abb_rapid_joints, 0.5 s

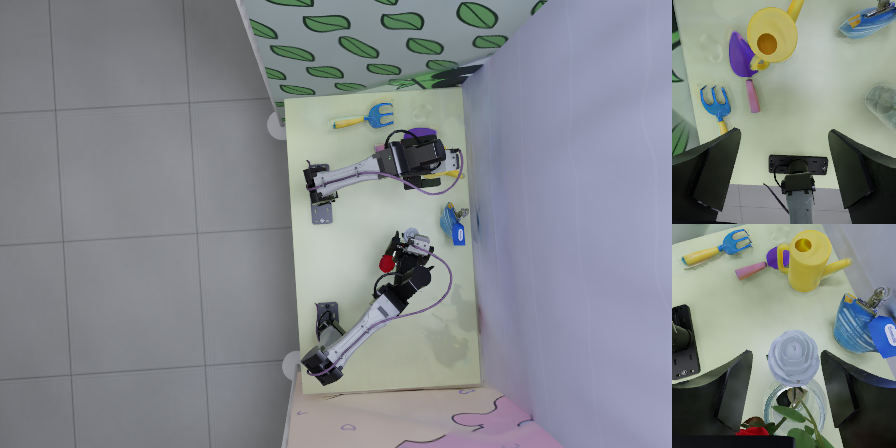R joints 40 77 70 -24 -30 -15, 248 75 260, 26 86 -44, 95 -30 -1, 68. L joints 11 84 111 -87 4 9, 274 279 312, 50 3 -86, 3 -100 -1, 87. Camera -18 110 2007, 3 1 -100, 100 -6 3
T_ROB_R: MoveAbsJ [39.7,76.5,70.3,-24.2,-29.6,-15.3], vmax, fine, tool0;
T_ROB_R: g_MoveTo 68.4;
T_ROB_L: MoveAbsJ [11.3,84.4,111.1,-86.8,4.2,8.9], vmax, fine, tool0;
T_ROB_L: g_MoveTo 87.0;

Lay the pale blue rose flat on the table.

T_ROB_R: MoveAbsJ [40.0,76.8,69.7,-22.3,-27.3,-13.8], vmax, fine, tool0;
T_ROB_R: g_MoveTo 43.2;
